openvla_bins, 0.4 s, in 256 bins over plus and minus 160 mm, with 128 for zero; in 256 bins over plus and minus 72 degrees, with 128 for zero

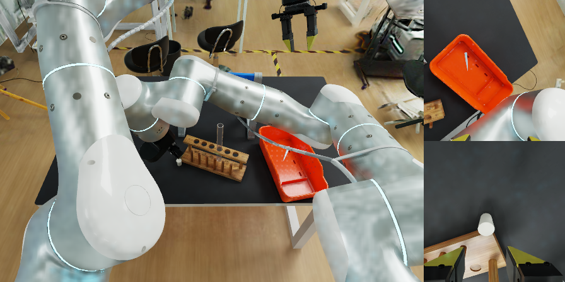R -126 41 943, 23 41 88, -72 -54 43, 36. L 235 -252 711, 22 88 42, 78 10 -62, 41. Camera 839, 1 -63 -77

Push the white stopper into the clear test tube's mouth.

131 148 162 128 128 128 112 128 128 128 128 128 128 129
